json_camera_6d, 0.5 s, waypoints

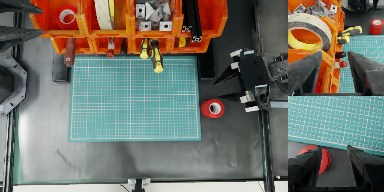R 211 -20 538, -58 25 77, -20 -97 16, 33. L -196 -132 344, 93 -7 37, 10 99 -5, 33. Camera 678, 2 -16 -99
{"right": {"position": [0.211, -0.020, 0.538], "rotation": [-0.788, 0.062, -0.612, -0.199, -0.967, 0.158], "gripper": 0.033}, "left": {"position": [-0.196, -0.132, 0.344], "rotation": [0.364, -0.084, -0.927, 0.101, 0.994, -0.051], "gripper": 0.033}}

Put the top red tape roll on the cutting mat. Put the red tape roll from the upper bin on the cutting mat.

{"right": {"position": [0.228, 0.011, 0.580], "rotation": [-0.946, 0.290, -0.143, -0.311, -0.938, 0.154], "gripper": 0.032}, "left": {"position": [-0.193, -0.191, 0.345], "rotation": [0.840, -0.077, -0.537, 0.079, 0.997, -0.019], "gripper": 0.032}}
